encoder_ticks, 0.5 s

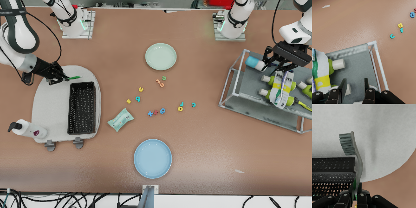R joints -1 -2 -3 -145 41 132 52, 434 -452 140, -3 48 -87, -100 -6 0, 10. L joints -11 -23 14 -139 -5 128 37, 477 511 320, 21 -16 -96, -56 -83 2, 35. Camera 882 21 1035, -33 0 -95, 0 100 1
2036,2025,2018,402,2514,3545,2644,10,1917,1785,2204,462,1996,3502,2470,35

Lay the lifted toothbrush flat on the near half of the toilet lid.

1976,2049,1955,397,2511,3509,2534,0,1966,1786,2245,485,2035,3469,2479,34
